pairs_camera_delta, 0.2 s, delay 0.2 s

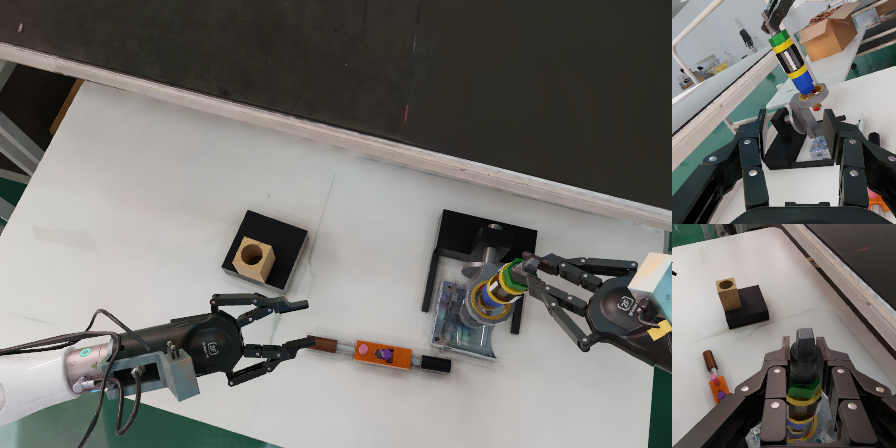R 233 54 655, -69 -37 62, 63 -73 27, 20. L -42 130 700, 98 -19 7, 18 97 16, 46. Camera 931, 0 -35 -94

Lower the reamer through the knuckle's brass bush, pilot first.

R: position x=-1 y=+5 z=+10 rotation rx=-0.3 ry=-0.2 rz=-0.1 grip=-20 | L: position x=+0 y=+0 z=+0 grip=-1
